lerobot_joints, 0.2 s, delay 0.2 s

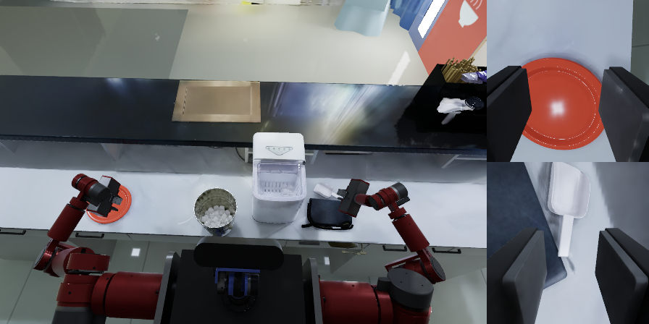R joints 138 -53 47 82 -135 71 -41, 487 -435 150, 52 9 -85, 81 -38 45, 28. L joints -100 -45 103 -113 -46 98 74, 400 575 162, 15 -3 -99, -97 17 -15, 39. Camera -92 -16 1285, 55 3 -84, 4 -100 -1
{"right_j1.pos": 137.6, "right_j2.pos": -52.9, "right_j3.pos": 47.2, "right_j4.pos": 82.1, "right_j5.pos": -135.1, "right_j6.pos": 70.6, "right_j7.pos": -41.1, "right_grip.pos": 36, "left_j1.pos": -100.4, "left_j2.pos": -45.0, "left_j3.pos": 102.8, "left_j4.pos": -112.7, "left_j5.pos": -46.4, "left_j6.pos": 98.4, "left_j7.pos": 74.2, "left_grip.pos": 50}

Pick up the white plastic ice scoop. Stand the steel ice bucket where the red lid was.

{"right_j1.pos": 144.2, "right_j2.pos": -61.3, "right_j3.pos": 42.3, "right_j4.pos": 66.4, "right_j5.pos": -138.6, "right_j6.pos": 76.0, "right_j7.pos": -36.6, "right_grip.pos": 34, "left_j1.pos": -116.4, "left_j2.pos": -57.2, "left_j3.pos": 120.1, "left_j4.pos": -117.7, "left_j5.pos": -42.0, "left_j6.pos": 112.4, "left_j7.pos": 51.6, "left_grip.pos": 51}
